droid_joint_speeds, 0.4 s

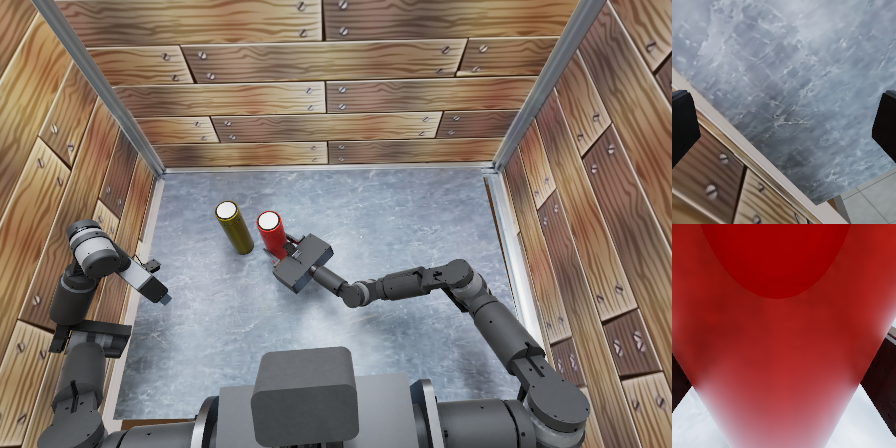R joints -32 97 144 58 -44 -40 -44, 516 115 106, 68 69 -27, 71 -70 1, 65. L joints -137 -65 118 -114 -60 135 -14, 371 419 182, -2 -1 -100, -64 -77 2, 86. Camera 7 -35 1117, 49 -3 -87, -7 -100 -1

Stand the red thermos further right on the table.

[0.31, -0.18, -0.39, 0.28, 0.12, -0.22, -0.19, 0.39, 0.00, 0.00, 0.00, 0.00, 0.00, 0.00, 0.00, 0.00]
